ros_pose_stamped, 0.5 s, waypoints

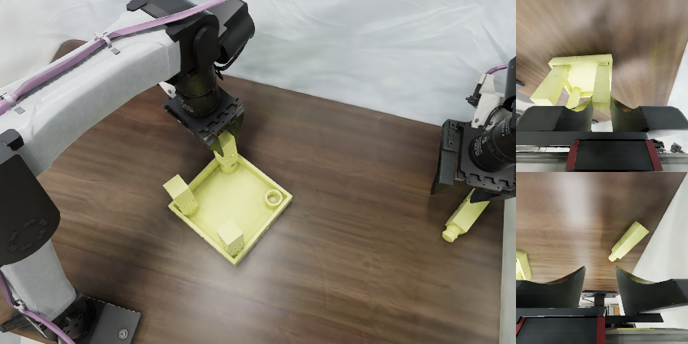R 362 -273 106, 12 2 -99, 6 -100 -1, 62. L 333 115 123, 1 -1 -100, 89 -46 2, 30. Camera 83 -15 683, 36 10 -93, 27 -96 0
right_pose: {position: {x: 0.3618, y: -0.2733, z: 0.1065}, orientation: {x: -0.998, y: -0.028, z: -0.063, w: 0.009}}
right_gripper: {position: 0.0622}
left_pose: {position: {x: 0.3329, y: 0.1151, z: 0.1227}, orientation: {x: 0.855, y: 0.519, z: 0.004, w: 0.007}}
left_gripper: {position: 0.0297}

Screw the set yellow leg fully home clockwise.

right_pose: {position: {x: 0.3672, y: -0.3209, z: 0.0898}, orientation: {x: -0.998, y: 0.056, z: 0.018, w: 0.006}}
right_gripper: {position: 0.0625}
left_pose: {position: {x: 0.3376, y: 0.1142, z: 0.1158}, orientation: {x: 0.977, y: 0.215, z: 0.001, w: 0.003}}
left_gripper: {position: 0.0000}
